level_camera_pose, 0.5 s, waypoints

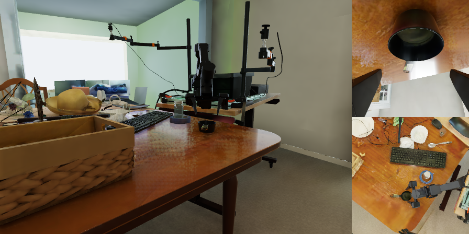R 131 150 887, -7 71 -70, 99 0 -10, 85. Camera 229, 0 19 98, 100 0 0
R533537472493571430599500490085

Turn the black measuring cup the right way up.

R533534472493571429599500490085
